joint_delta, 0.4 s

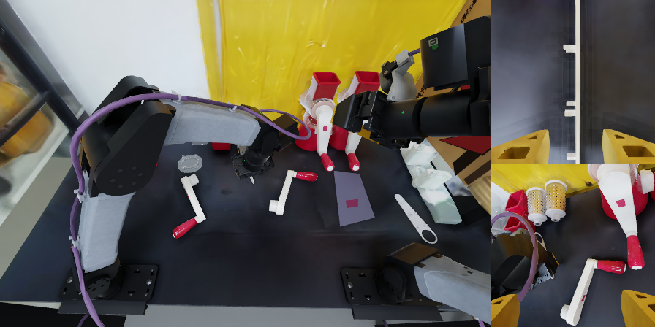R joints 23 53 63 -53 -5 33, 242 -193 263, 64 36 -68, 3 -90 -44, 63. L joints -53 123 90 -51 -21 -74, 302 4 25, 35 13 -93, 37 -93 1, 29. Camera -82 9 553, 61 1 -79, 1 -100 0

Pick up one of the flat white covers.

R500500500500500500499 L499501500500504500486
